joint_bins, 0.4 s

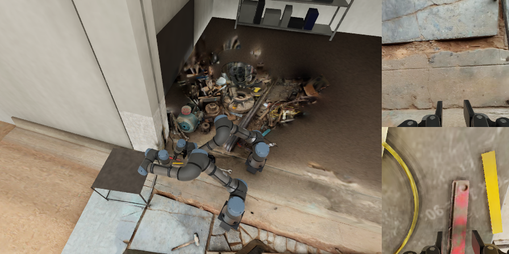R joints -55 -147 -83 -25 85 -165, 726 35 172, 26 8 -96, -32 95 -1, 39. L joints -79 -144 -56 -256 -90 -270, 603 262 327, -9 -2 -100, 98 19 -9, 29. Camera 35 817 1882, 34 -55 -76, -85 -53 0

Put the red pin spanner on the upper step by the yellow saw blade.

128 128 128 128 128 128 115 128 128 128 128 128 128 87
